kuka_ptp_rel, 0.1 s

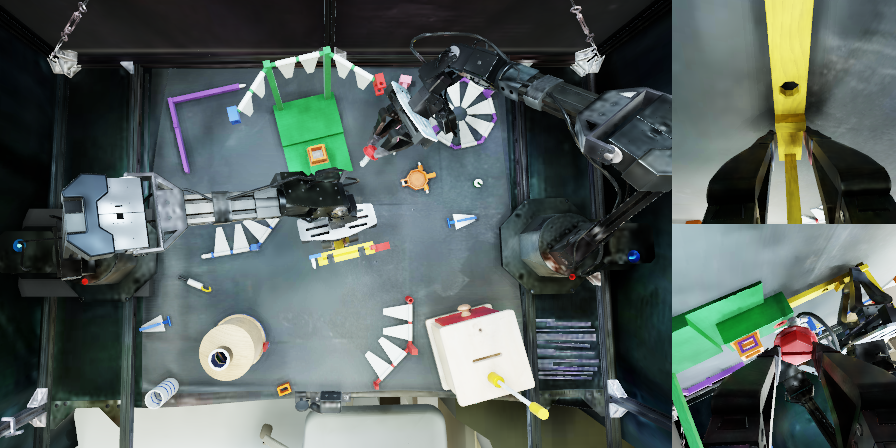R joints -53 21 17 55 69 93, 201 -94 98, -51 56 -65, -85 -28 44, 23. L joints 10 35 -7 -16 62 -87, 14 -18 18, -25 -5 -97, 22 -98 -1, 20. Camera -20 6 857, 9 -2 -100, -1 -100 2

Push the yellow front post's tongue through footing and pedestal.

R: GRIP(0.0)
L: PTP_REL {A1 0.33, A2 -0.03, A3 -0.05, A4 0.03, A5 0.16, A6 0.27}
L: GRIP(0.0)
